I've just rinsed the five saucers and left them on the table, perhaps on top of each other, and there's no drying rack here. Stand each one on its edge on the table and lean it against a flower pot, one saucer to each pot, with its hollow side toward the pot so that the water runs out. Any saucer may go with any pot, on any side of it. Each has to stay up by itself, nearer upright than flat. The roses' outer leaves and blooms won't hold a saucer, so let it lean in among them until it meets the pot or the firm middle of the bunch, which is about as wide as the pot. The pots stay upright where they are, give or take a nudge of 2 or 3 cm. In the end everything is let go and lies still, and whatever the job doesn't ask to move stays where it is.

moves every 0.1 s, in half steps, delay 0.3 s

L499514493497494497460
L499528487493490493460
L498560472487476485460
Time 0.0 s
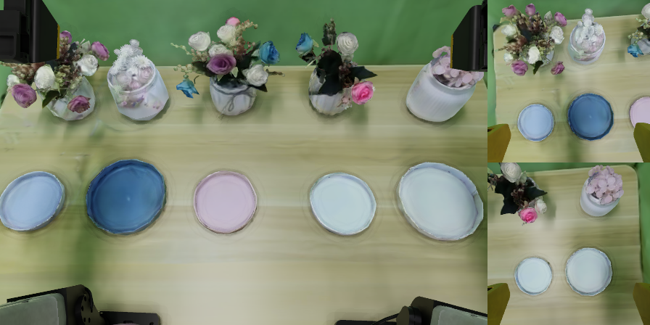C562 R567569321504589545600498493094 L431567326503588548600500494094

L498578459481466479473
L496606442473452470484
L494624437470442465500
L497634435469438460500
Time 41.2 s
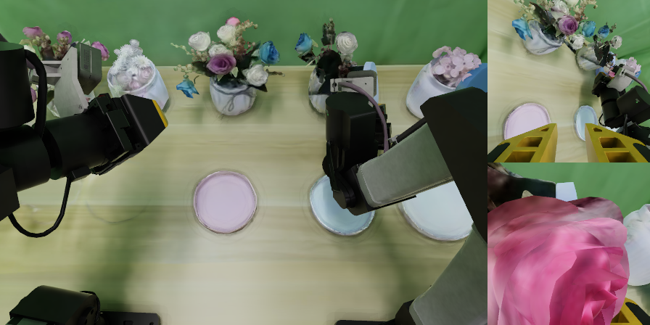C562 R554630352547535581585457470013 L470588316557555561570429498020

R494498500
R494498500
R494500500
R496500498
hold
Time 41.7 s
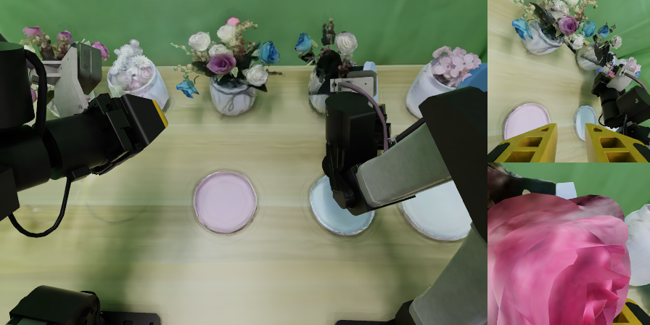C562 R554629352547535581585457469013 L470588316557555561570429498020

hold
hold
R499502499500498500524
R499502499500498500524
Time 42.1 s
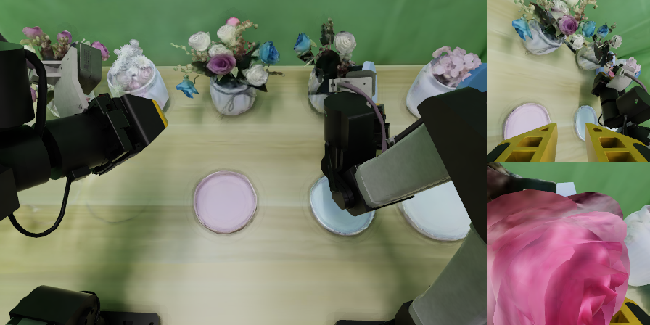C562 R553629352547534581585457469013 L470588316557555561570429498020

R499504499497498500517
R500506497
R501506499
hold
hold
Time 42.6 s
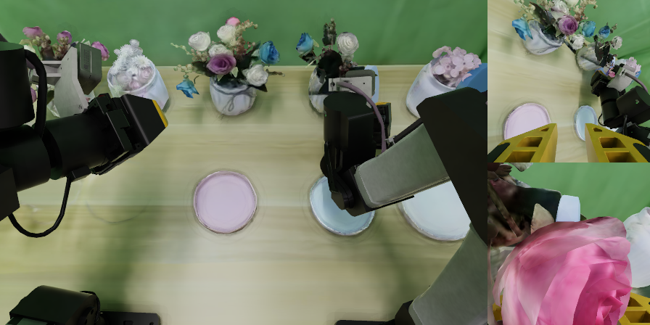C562 R553629352546534582585457469035 L470588316557555561570429498020

hold
R502498496
R499494493
R489480485
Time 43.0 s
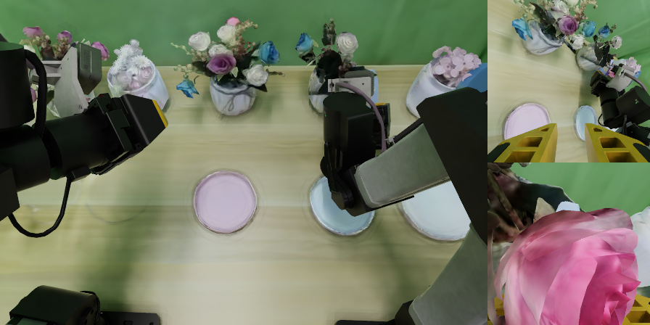C562 R552629352546535582585457470035 L470588316557555561570429498020

R481464479
R472440466508504503492
R471428456511508506492
R484432444509518516500
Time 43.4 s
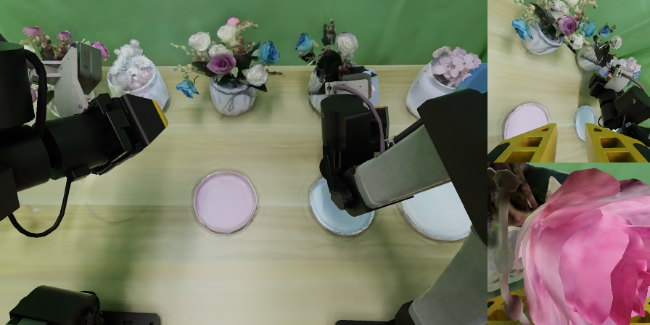C562 R550630350544538581585454475035 L470588316557555561570429498020

R500440438509526524500
R523452436511542544500
R534456442514552560500
R543464447518564576500
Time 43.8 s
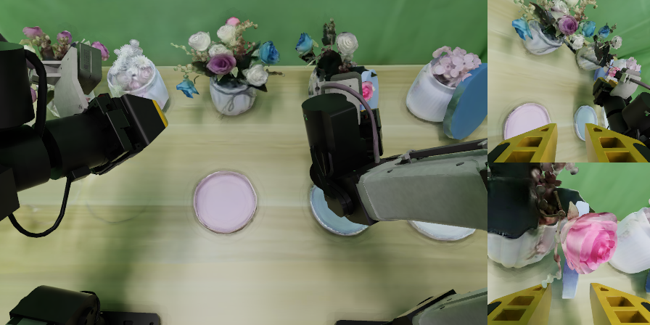C562 R546624340545544577585453477028 L470588316557555561570429498020

R548472451519570586500
R550484451516574591500
R548490451513574594500
R542496451507572594500
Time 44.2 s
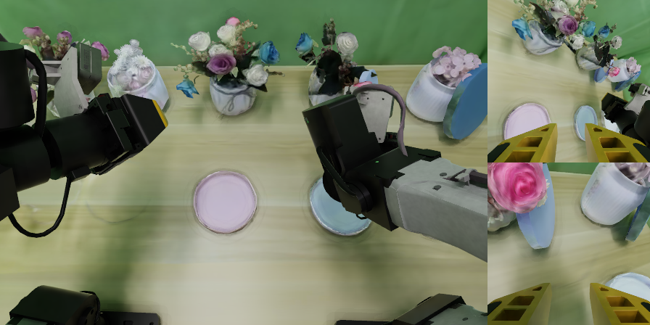C562 R552622328551559563586467461028 L470588316557555561570429498020

R538498449506570592500
R532500449503566589500
R529502449502562588500
R529500449502554582500
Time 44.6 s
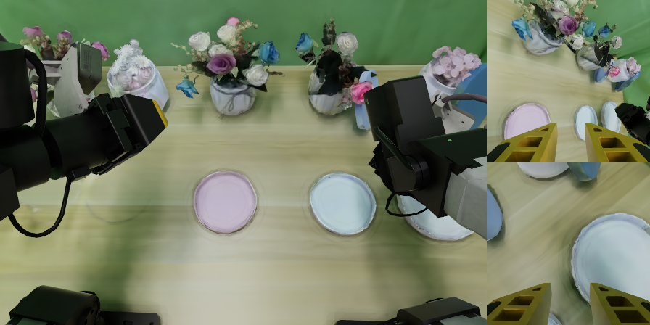C562 R565623314541583537566501425028 L470588316557555561570429498020

R529498452502548577500
R530496456506534560500
R534496461508522547500
R533496462507506529500
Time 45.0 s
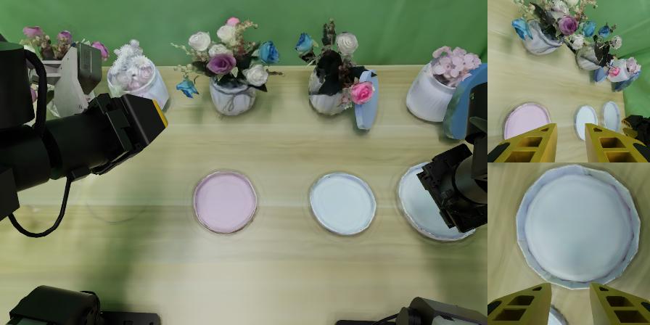C562 R574626301513597520527516405028 L470588316557555561570429498020

R534496466509498516500
R529492479510492505500
R525494486508490500500
R514494495507490499500
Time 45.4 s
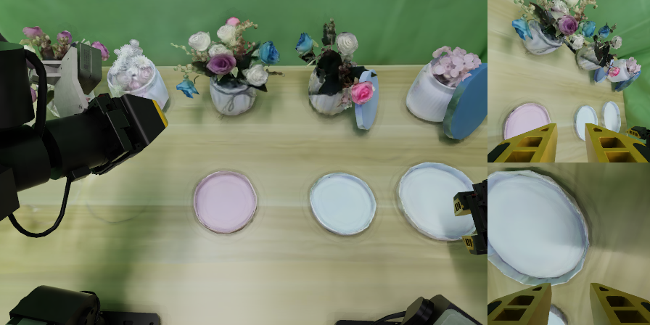C562 R580627292496598519509519402028 L470588316557555561570429498020

R508492500504492499500
R504492502504496499500
R506494503
R506492503
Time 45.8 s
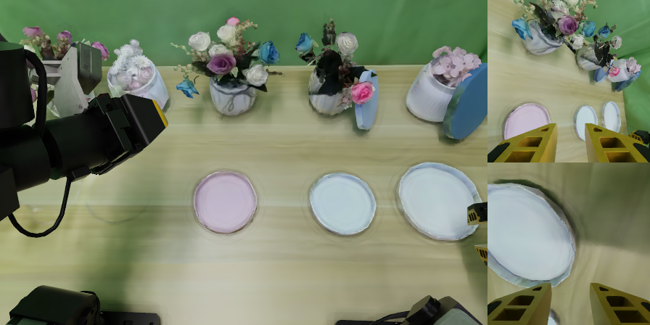C562 R582627290494598521512522403028 L470588316557555561570429498020

R507492502
R506492503
R506494503
R503494503
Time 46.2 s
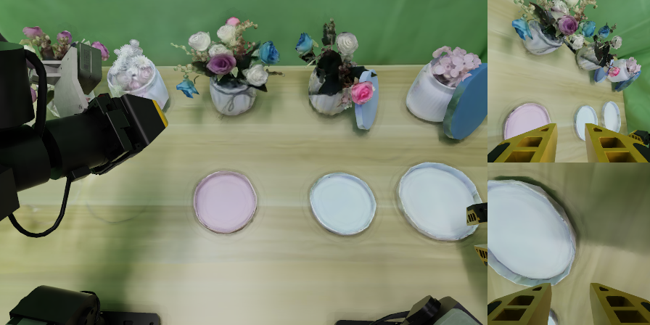C562 R582627290494597522513522403028 L470588316557555562570429498020

R503496500
hold
hold
hold
hold
